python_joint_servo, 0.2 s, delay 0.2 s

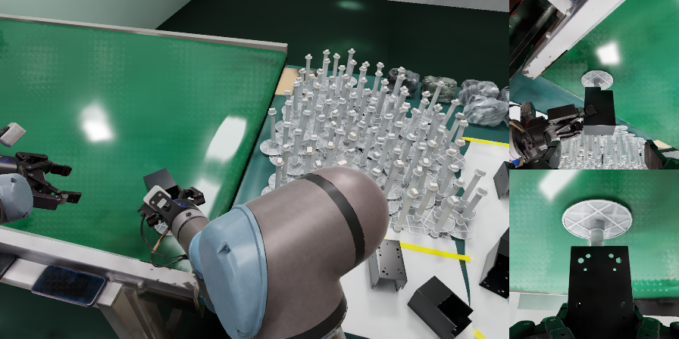R joints 126 -49 112 -223 -90 1, 525 237 123, 77 54 -34, -58 82 1, 63. L joints 109 -97 127 -139 -139 66, 437 386 247, 45 -64 -62, 82 58 0, 88. Camera -65 -24 792, 72 4 -69, 6 -100 0
right.servo_j([2.191, -0.851, 1.951, -3.884, -1.577, 0.025])
right.gripper.move(0.063)
left.servo_j([1.905, -1.696, 2.214, -2.424, -2.422, 1.149])
left.gripper.move(0.088)

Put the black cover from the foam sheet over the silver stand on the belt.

right.servo_j([2.189, -0.844, 1.952, -3.890, -1.576, 0.023])
right.gripper.move(0.023)
